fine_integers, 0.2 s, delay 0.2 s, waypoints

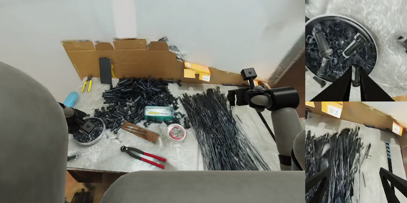R 518 -343 164, 74 -13 -66, 1 -98 20, 89. L 395 380 49, 1 0 -100, -91 42 0, 13. Base. Camera 67 62 592, 69 -1 -72, 0 -100 2
51812,-34273,16443,27042,1410,11962,8949,39495,37959,4897,-16894,26418,-29,1348,0,0,0

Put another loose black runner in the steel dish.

51806,-34275,16435,27053,1375,11895,8949,39427,37925,4705,-16829,26523,-34,2343,0,1,-6
